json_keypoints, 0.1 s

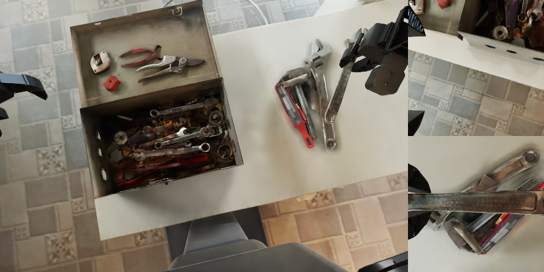R 416 -461 178, 9 -5 -99, 59 81 2, 24. L 468 373 221, 1 0 -100, -28 96 0, 93. Camera 227 -16 772, 14 -3 -99, -21 -98 0
{"right": {"points": [405.5, -455.4, 297.7, 403.4, -478.8, 178.0, 429.6, -443.1, 178.7]}, "left": {"points": [466.7, 372.3, 340.9, 451.9, 427.0, 220.9, 483.1, 318.1, 220.9]}}

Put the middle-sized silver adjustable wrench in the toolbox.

{"right": {"points": [405.0, -398.1, 326.2, 410.6, -410.0, 206.5, 423.4, -394.7, 207.2]}, "left": {"points": [466.8, 372.4, 340.9, 452.0, 426.6, 220.9, 483.0, 318.4, 220.9]}}
